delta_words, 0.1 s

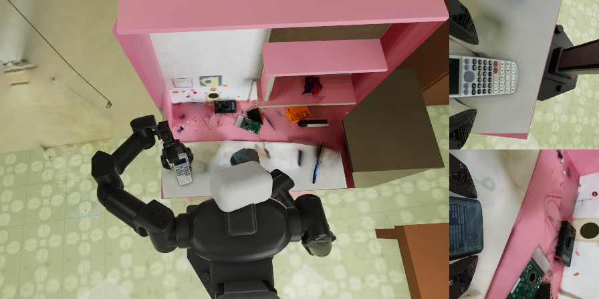R 84 1343 401, -36 63 69, 89 1 46, 84. L -213 1284 307, 15 88 -45, -95 0 -31, 92. Camera 1345, 0 95 30, 100 0 0

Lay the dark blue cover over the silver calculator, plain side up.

R right 1 up 6 near 1 tipaway 0 close 4 L right 9 up 4 near 3 tipnear 2 ccw 1 tipright 2
